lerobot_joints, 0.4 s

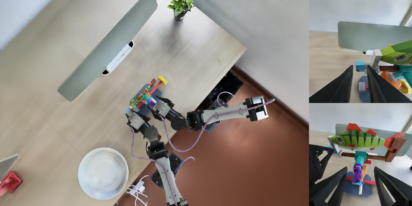R joints 52 69 39 11 46 6, 307 -16 258, 97 8 -23, 11 -98 13, 59. L joints -30 66 37 13 -25 -13, 359 99 254, 96 -6 -26, -3 -100 9, 29. Camera 240 50 1176, 7 -7 -100, -75 -66 0
{"right_j1.pos": 52.5, "right_j2.pos": 69.3, "right_j3.pos": 38.9, "right_j4.pos": 11.1, "right_j5.pos": 46.3, "right_j6.pos": 6.5, "right_grip.pos": 65, "left_j1.pos": -29.9, "left_j2.pos": 65.8, "left_j3.pos": 36.6, "left_j4.pos": 12.5, "left_j5.pos": -25.3, "left_j6.pos": -12.6, "left_grip.pos": 33}

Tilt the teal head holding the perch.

{"right_j1.pos": 52.5, "right_j2.pos": 69.3, "right_j3.pos": 38.9, "right_j4.pos": 11.1, "right_j5.pos": 46.3, "right_j6.pos": 6.5, "right_grip.pos": 67, "left_j1.pos": -30.7, "left_j2.pos": 58.3, "left_j3.pos": 31.9, "left_j4.pos": 7.5, "left_j5.pos": -22.6, "left_j6.pos": -9.6, "left_grip.pos": 18}
